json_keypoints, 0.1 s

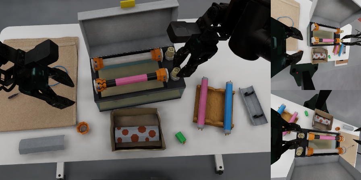R 522 -137 150, -8 34 -94, 97 23 0, 24. L 439 199 167, 2 -50 -87, -99 -14 6, 54. Camera 152 5 824, 41 0 -91, -2 -100 -1
{"right": {"points": [531.9, -177.8, 262.2, 501.2, -142.4, 149.6, 543.6, -132.2, 149.7]}, "left": {"points": [436.6, 258.3, 270.7, 402.7, 193.4, 168.7, 475.7, 203.9, 164.5]}}

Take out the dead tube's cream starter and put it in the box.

{"right": {"points": [534.9, -177.8, 262.1, 505.2, -143.6, 149.4, 540.4, -132.7, 149.5]}, "left": {"points": [453.6, 235.6, 277.3, 419.7, 170.7, 175.3, 492.6, 181.1, 171.2]}}
